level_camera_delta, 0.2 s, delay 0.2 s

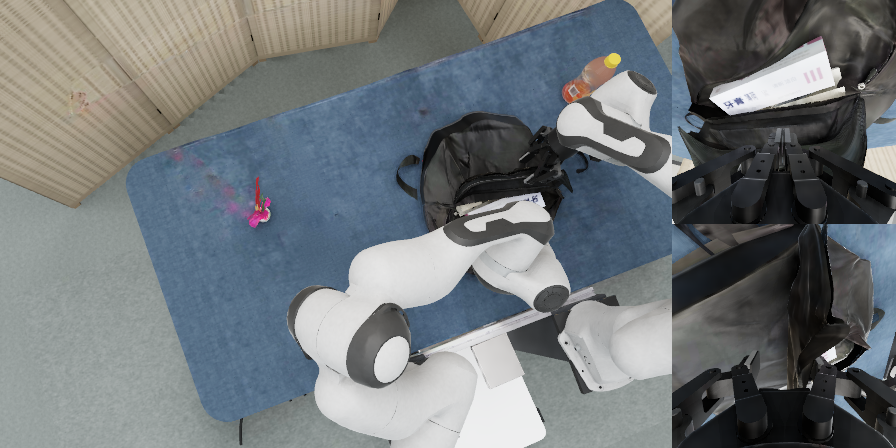R 471 1251 342, -37 88 -29, 3 -30 -95, 51. L 414 1237 231, 4 77 64, -100 0 7, 1. Camera 1383, 0 99 16, 100 0 0

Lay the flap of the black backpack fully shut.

R499494494501500503500 L500499502500500500499
